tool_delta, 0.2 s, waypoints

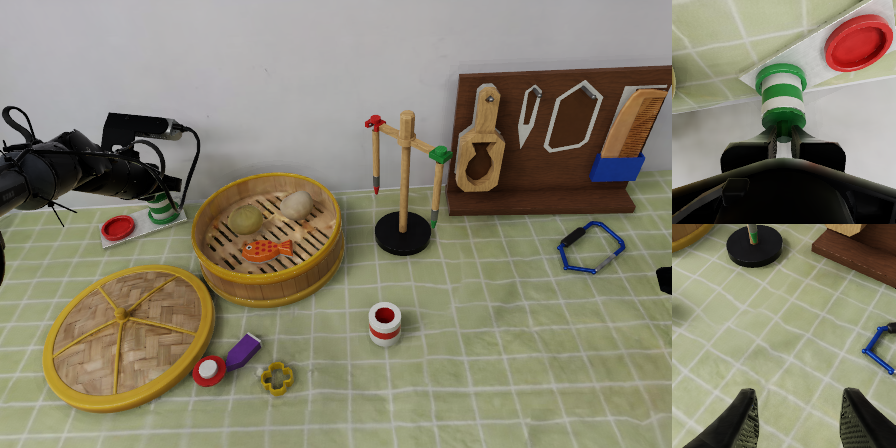R 295 354 281, -45 58 68, 84 1 55, 34. L -322 468 590, 4 72 69, -99 -9 15, 12. Camera 539, -5 70 71, 100 7 0

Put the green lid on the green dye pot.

R500500500500500500499 L499500497501503500488
